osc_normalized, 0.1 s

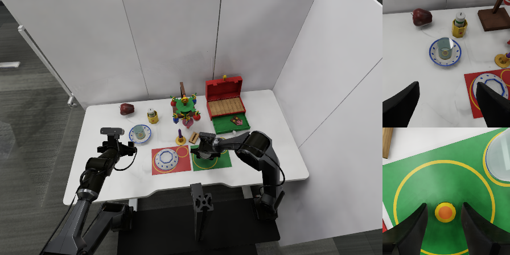R 270 -79 18, 26 -6 -97, -23 -97 0, 42. L 248 275 229, 70 -7 -71, -10 -99 0, 70. Camera -181 10 975, 55 -2 -84, -7 -100 -1

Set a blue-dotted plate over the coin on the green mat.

[-0.014, 0.000, 0.071, 0.006, -0.001, 0.001, 0.15, 0.037, -0.081, -0.064, -0.036, 0.091, 0.002, -0.44]
